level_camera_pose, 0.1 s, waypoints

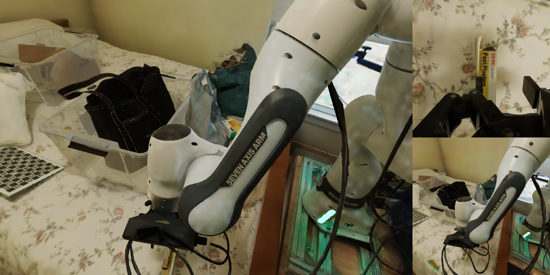R -69 575 227, -7 98 -20, -99 -5 10, 52. Camera 689, 5 65 76, 100 -8 0
R483644307493598480401495510052

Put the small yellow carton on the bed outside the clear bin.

R487623311495598480401497510052
